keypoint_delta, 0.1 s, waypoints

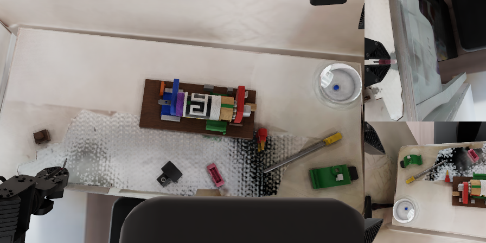R 293 548 221, 11 98 -16, 8 15 99, 100. L -279 836 55, 6 93 36, -97 -3 23, 10. Camera 855, 0 98 21, 100 0 0

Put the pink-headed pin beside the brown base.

R500500500501501504499499495 L504456497508499500489499504
